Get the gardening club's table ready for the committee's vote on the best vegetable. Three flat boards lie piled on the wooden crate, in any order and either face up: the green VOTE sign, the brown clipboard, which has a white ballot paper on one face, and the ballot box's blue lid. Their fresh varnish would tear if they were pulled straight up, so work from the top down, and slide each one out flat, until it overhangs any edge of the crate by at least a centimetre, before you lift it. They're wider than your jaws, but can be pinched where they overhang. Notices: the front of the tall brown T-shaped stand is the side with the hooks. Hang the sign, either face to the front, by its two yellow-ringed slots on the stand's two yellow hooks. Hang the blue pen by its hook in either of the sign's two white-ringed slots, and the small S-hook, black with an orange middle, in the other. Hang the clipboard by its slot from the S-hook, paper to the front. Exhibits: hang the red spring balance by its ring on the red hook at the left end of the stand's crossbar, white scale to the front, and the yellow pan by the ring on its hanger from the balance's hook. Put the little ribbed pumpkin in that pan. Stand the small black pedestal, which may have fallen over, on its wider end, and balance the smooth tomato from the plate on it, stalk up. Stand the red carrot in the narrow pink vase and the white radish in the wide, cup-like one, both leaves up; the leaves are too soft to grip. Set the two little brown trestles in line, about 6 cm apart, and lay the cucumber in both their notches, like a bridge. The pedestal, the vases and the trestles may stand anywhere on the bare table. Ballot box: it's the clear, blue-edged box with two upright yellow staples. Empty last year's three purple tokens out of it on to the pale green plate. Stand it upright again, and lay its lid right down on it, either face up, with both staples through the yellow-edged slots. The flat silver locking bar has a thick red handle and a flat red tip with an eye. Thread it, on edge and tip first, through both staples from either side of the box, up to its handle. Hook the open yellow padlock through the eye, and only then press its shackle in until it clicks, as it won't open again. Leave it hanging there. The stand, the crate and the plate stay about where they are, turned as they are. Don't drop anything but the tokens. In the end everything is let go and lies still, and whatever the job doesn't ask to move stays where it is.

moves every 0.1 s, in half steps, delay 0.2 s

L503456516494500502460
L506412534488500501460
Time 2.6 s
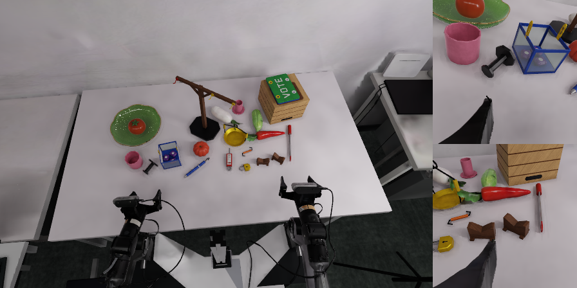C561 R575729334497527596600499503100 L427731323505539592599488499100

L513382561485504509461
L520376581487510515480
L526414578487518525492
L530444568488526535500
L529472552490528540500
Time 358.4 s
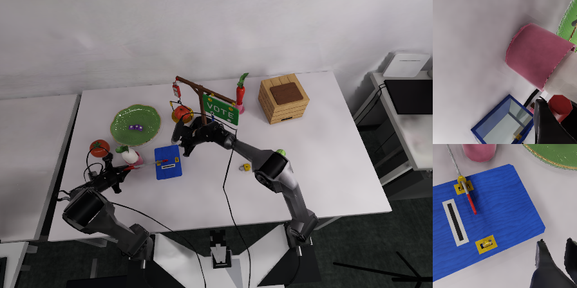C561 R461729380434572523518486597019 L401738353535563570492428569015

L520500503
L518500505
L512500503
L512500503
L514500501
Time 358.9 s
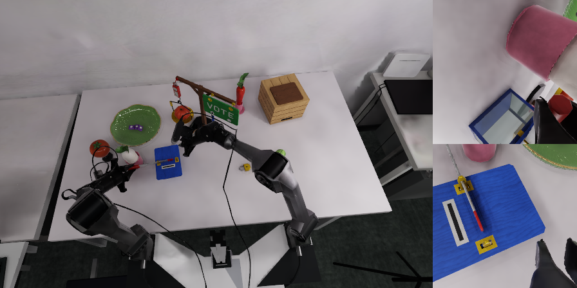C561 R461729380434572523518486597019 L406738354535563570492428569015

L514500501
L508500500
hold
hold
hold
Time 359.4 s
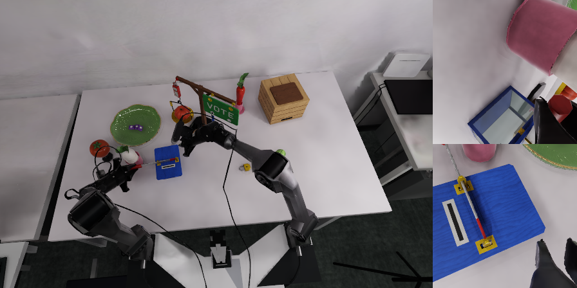C561 R461729380434572523518486597019 L409737354534563570492428569015

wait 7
L502500500
L504500502
L506500502
L508500502
L508498502
L508498500
L508500500
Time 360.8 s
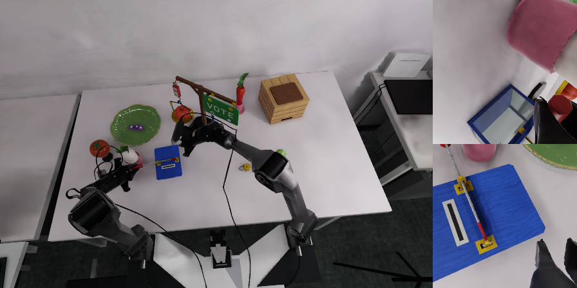C561 R461729380434572523518486597019 L410738354535563570492428569015

L506500500
hold
hold
hold
hold
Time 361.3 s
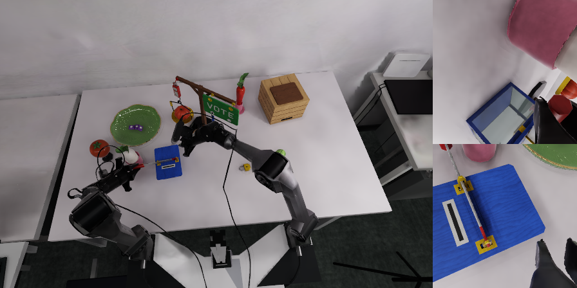C561 R461729380434572523518486597019 L411737354534563570492428569015

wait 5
L510500507
L521500513
L531500514
L533500512
L536500510
L534498508
L522498507
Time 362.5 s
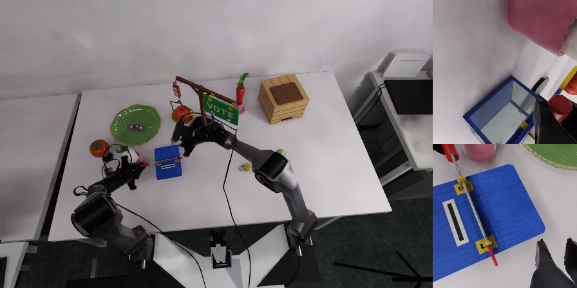C561 R461729380434572523518486597019 L417738356535563569493428569015

L518500505
L518500505
L518500503
L514500503
L512500501
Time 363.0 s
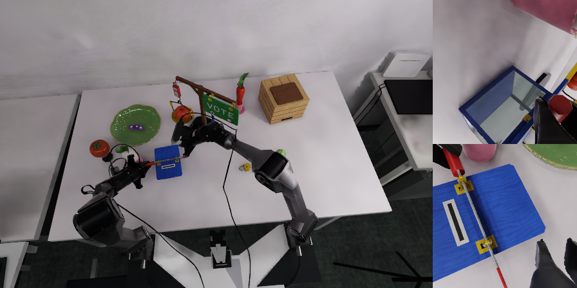C561 R461729380434572523518486597019 L423738357535563569493428569015

L512500501
L514498501
L514500499
L508500498
L504500498
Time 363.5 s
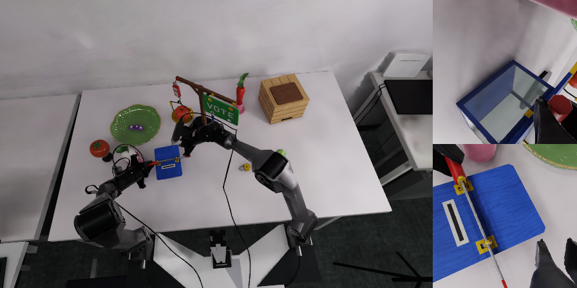C561 R461729380434572523518486597019 L425737357534563570492428569015

hold
hold
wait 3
L502500500500502498518
L502500500500502500518
L502500500500502500514
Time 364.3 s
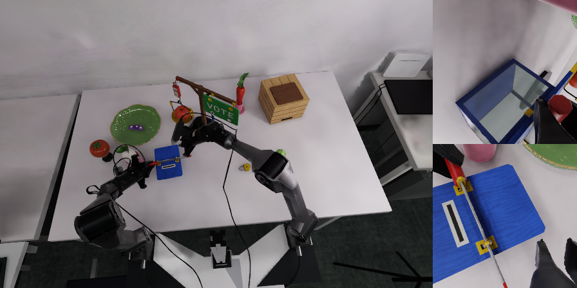C561 R461729380434572523518486597019 L426737357533563570492428569017

hold
hold
hold
hold
L491492489
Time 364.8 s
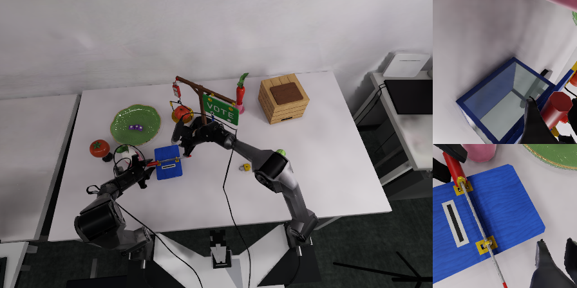C561 R461729380434572523518486597019 L426737357534563570492428569032

L483482479
L474466461
L469454446
L478468459
L491484477
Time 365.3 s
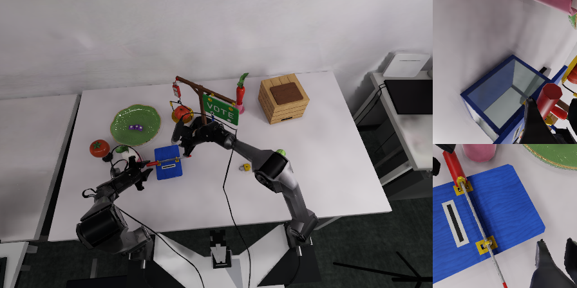C561 R461729380434572523518486597019 L424734353535563570493428569032

L496494494
L496496500
L494496502
L494496502
L494496502
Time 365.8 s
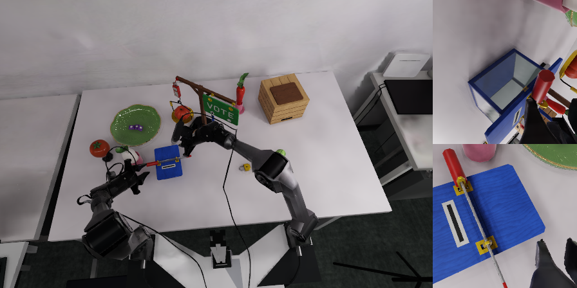C561 R461729380434572523518486597019 L423731349536563569493428570032

L496496502
hold
hold
hold
R528492494492508496540 L506498494499508510500
R557484485484514493540 L513500487499516520500
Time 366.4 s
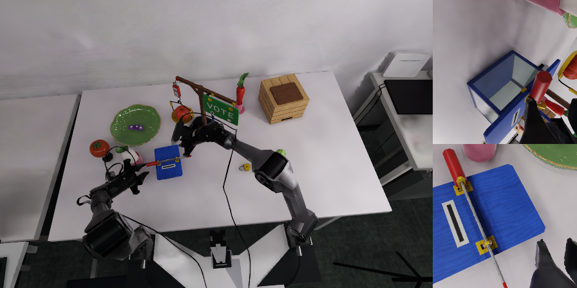C561 R461729380434572523518486597019 L422731349535563569493428569032

R565482482482516491537 L515500485499518522500
R575472478484518491518 L511502483499518524500
R582470474484520491507 L507502484499518524500
R588468469483520489500 L505502484499518526500
R567476478488514491500 L503502490499514520500
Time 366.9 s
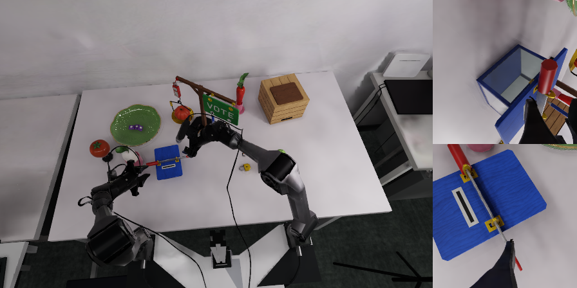C561 R470726376438576521526495596070 L424730346535567566507428569032

R567478476488514491500 L501502490499512520500
R574478470488516491500 L499500488501514522500
R584474463485518489500 L499500486501516526500
R564480473490514491500 L496500492501512520500
R566482472490514491500 L494500492501512522500
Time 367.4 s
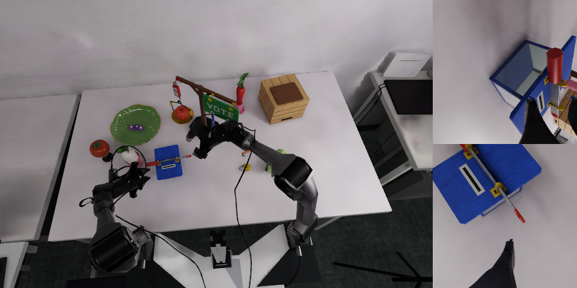C561 R483721370444581520536502593070 L426730343532572562525431568032

R572484466489516489500 L494498492503512524500
R586482459485520489500 L493496490502516528500
R566486470488516491500 L492498494501510522500
R568490470491516489500 L490496495501510522500
R574492464489518487500 L488496493503510524500
